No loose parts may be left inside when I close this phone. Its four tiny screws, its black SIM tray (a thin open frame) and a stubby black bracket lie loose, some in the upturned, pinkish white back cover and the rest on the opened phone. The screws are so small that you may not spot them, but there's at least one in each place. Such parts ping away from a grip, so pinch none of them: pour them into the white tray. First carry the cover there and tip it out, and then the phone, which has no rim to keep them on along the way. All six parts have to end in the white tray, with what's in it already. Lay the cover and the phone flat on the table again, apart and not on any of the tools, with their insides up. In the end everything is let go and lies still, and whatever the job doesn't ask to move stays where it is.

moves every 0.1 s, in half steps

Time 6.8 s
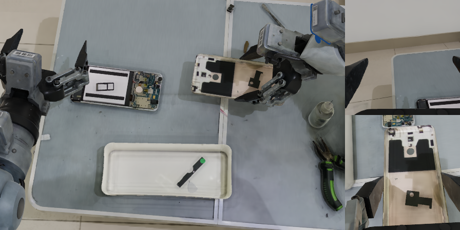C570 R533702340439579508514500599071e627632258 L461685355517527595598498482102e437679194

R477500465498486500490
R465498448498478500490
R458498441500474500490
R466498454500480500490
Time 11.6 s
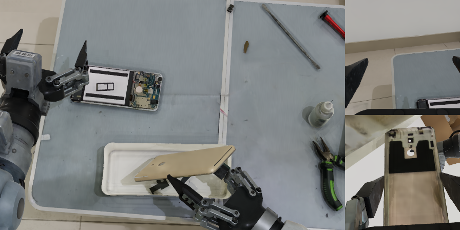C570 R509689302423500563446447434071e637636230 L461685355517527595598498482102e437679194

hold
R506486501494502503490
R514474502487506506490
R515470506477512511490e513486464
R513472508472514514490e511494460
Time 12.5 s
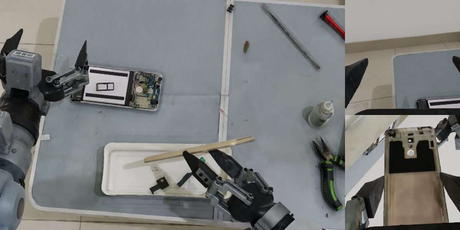C570 R515683307433515573448420469071e641631223 L461685355517527595598498482102e437679194

R512486527470516514490e501506478
R514490526470518514490
R512492529470516514490
R512496529470514514490
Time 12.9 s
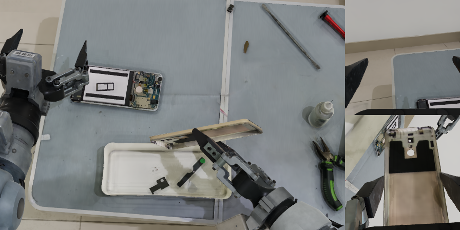C570 R518683312440526576455411495071e640632221 L461685355517527595598498482102e437679194

R512496533470514514490
R512500533470516514490e494514497
R513502535472516514490e492520497
R512506533470516514490
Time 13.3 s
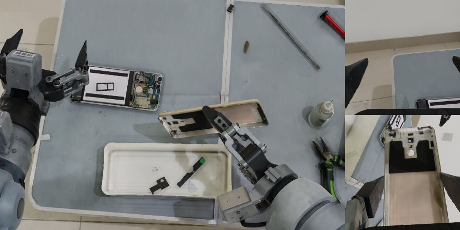C570 R521685319446538575466409522071e640634221 L461685355517527595598498482102e437679194

R515508534470516514490
R513506537470516514490
R515512536470516514490
R515514538472514514490
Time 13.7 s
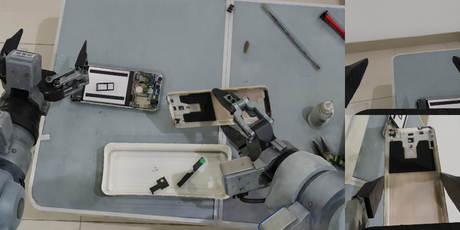C570 R524689325449550570479414547071e638637224 L461685355517527595598498482102e437679194

R517518536470514514490
R519518538469516512490e481530511
R519518538469516512490e479534511
R519520534470518514490
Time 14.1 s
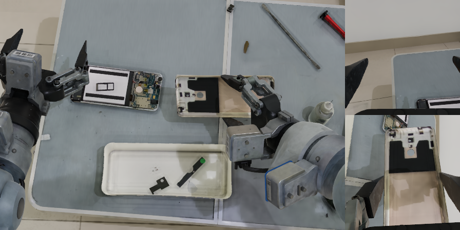C570 R527694331451561562494426567071e634642227 L461685355517527595598498482102e437679194

R523524533470518514490
R521524534468516514490
R523524533467518512490
R521522534469518512490
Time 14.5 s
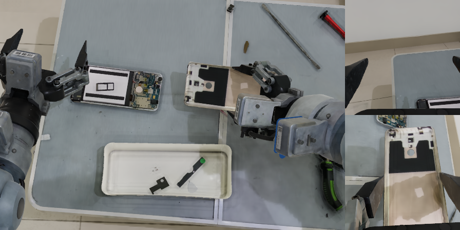C570 R530699336451570552509445583071e631646232 L461685355517527595598498482102e437679194

R518524530470516514490
R520526528468516514490
R520526526467516512490
R518524526467518512490
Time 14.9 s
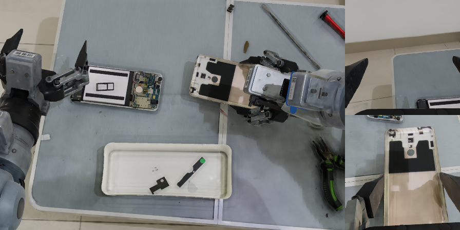C570 R533705340448576540524468592071e626649237 L461685355517527595598498482102e437679194

R515524524468518514490e473520526
R515524522468516514490
R515526518468516514490
R512522517471516512490
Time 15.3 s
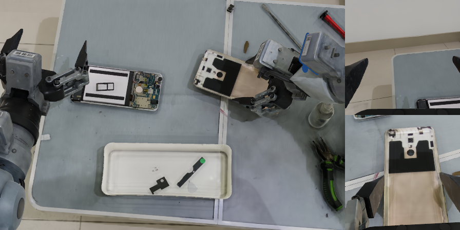C570 R536710343444578528536493593071e622652242 L461685355517527595598498482102e437679194

R508516511481510507490
R505512507492504503490
R503512504496502503490
R500514500
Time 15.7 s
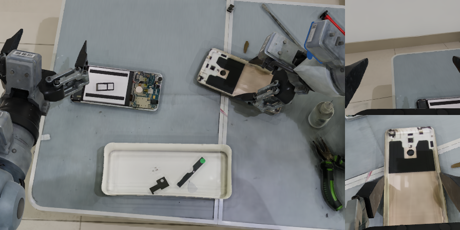C570 R537713345444579525540499592071e620653244 L461685355517527595598498482102e437679194

R498516500496502503490
R498516500
R500514500e503492508
R500508500e507490507
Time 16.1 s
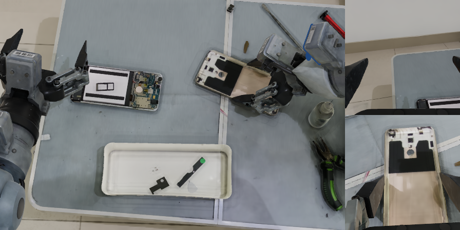C570 R537716345443578525541501591071e619653245 L461685355517527595598498482102e437679194

R502504500
hold
hold
R500502498498500500519
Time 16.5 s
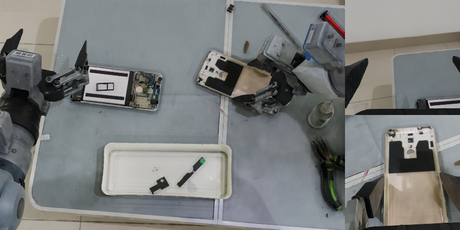C570 R537716345443578525541501591072e620652245 L461685355517527595598498482102e437679194

R500502498498500500519
R500500498498500500515
hold
hold
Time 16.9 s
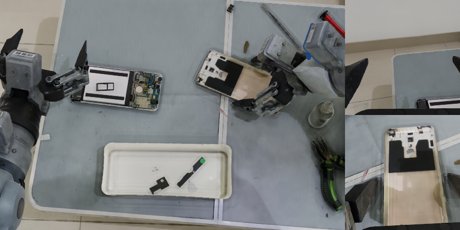C570 R537716345443578524541501591088e620652245 L461685355517527595598498482102e437679194

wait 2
R502484500
R502466500
R516438496
R527420492
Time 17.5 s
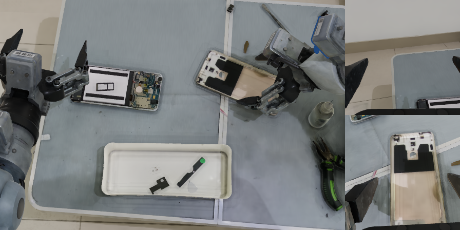C570 R539708344443579523541503591088e622650245 L461685355517527595598498482102e437679194

R520446497
R502478502
R498498498
hold
hold
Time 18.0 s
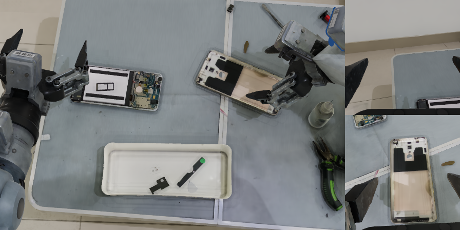C570 R541704344443578524541502591088e624647245 L461685355517527595598498482102e436679194

L509510495498508502487
L521518489498518502487
L521524489497528504490e419478511
L517524490495534507500e402472523
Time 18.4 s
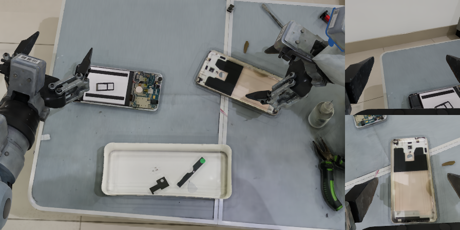C570 R541704344443578524541502591088e624647245 L466688353532529590594500467089e427676196

L513522492495538509500
L515520492497538506500
L509520495497538506500
L509522493495538507500
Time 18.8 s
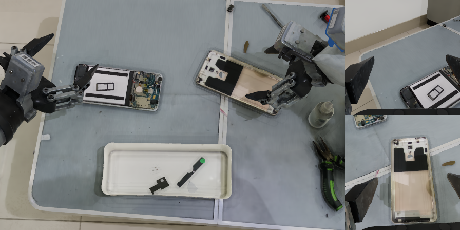C570 R541704344443578524541502591088e624647244 L470692350555533577581502441089e411670204

L509522495495538507500
L513522494495538507500
L511522494495538507500
L511520494495538507500
